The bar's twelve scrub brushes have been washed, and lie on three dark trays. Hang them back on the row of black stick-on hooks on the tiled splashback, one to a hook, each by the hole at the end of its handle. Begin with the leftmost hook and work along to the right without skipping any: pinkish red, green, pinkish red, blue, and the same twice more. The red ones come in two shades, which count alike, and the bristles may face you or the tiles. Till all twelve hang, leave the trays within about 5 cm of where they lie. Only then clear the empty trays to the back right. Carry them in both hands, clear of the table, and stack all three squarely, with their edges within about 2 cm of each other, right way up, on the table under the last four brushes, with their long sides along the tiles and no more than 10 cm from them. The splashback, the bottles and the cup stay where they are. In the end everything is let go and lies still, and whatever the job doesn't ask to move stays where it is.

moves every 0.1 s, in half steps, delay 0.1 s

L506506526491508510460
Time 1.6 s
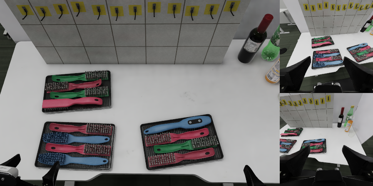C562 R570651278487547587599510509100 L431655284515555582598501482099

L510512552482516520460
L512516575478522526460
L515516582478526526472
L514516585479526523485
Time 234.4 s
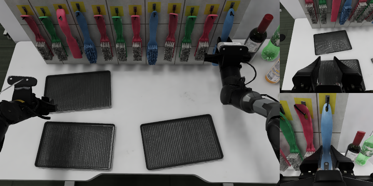C562 R566664385504509599600500496022 L419675335506583555599500489038

hold
hold
R503500501502502499516 L524508490495500498481
R503500501502502499516 L547516483489500494481
R500500478503502501513 L561522476486498491490
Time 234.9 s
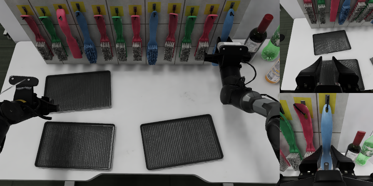C562 R566664386505509599600500495030 L421675335507584554599500488025

R499500455 L565526470483496490500
R498508430494500500500 L566526465481496490500
R495512416489498500500 L564526466481494490500
R490526416477494503500 L563526464482494492500
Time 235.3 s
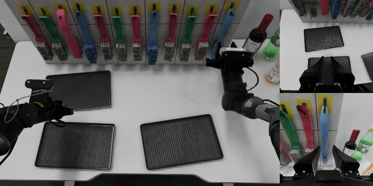C562 R567665379506510599600499494037 L433678331511587547599493489020

R489540418467490504500 L564526466482494492500
R487552419457488504500 L564528466480494493500
R487556419451488506500 L564528466481494495500
R488554415446486506500 L562526467483494496500
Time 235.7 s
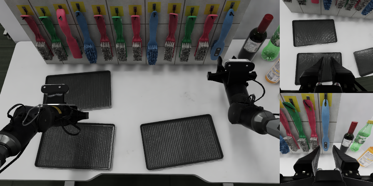C562 R566668366501526596600501498037 L444682326515591539599487492020

R489552412446486504500 L563522469483494496500
R494552408446486504500 L563522469483494496500
R494552408445486502500 L563520469486494497500
R496554407445488502500 L564518471487492499500
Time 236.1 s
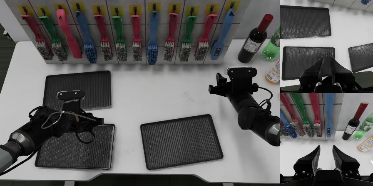C562 R564674353493551585600505505037 L456686320516594531599484496020

R493554406445488502500 L564518471488492498500
R493548406446490504500 L562518471488492498500
R496544407448492504500 L562518471488492498500
R497534406449490501500 L564518471489492500500
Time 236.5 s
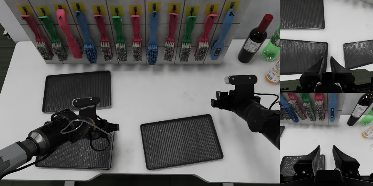C562 R563681339486573567599510509037 L467689314517595525598482500020

R496524409451488502500 L564518471489492500500
R495520412452488504500 L563516469489492500500
R495520412452488504500 L563516469491492499500
R495528416452490504500 L563516469491492499500
